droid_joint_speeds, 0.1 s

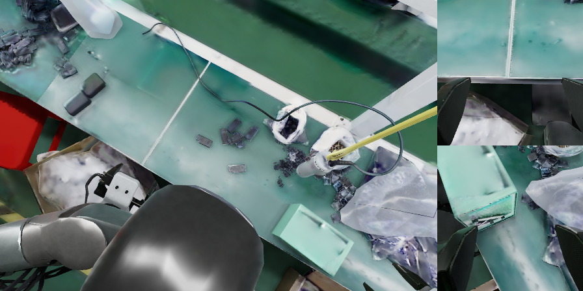R joints 14 -67 -26 22 35 -14 92, 170 -319 139, 35 67 -66, 88 -48 -2, 64. L joints 62 56 -25 -40 -19 -18 47, 70 210 57, 76 19 -62, 10 -98 -18, 82. Camera 110 13 728, 18 11 -98, 54 -84 0

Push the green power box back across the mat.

[-0.89, -0.40, 1.98, 0.83, 0.69, -1.28, 0.00, 0.27, 0.00, 0.00, 0.00, 0.00, 0.00, 0.00, 0.00, 0.00]
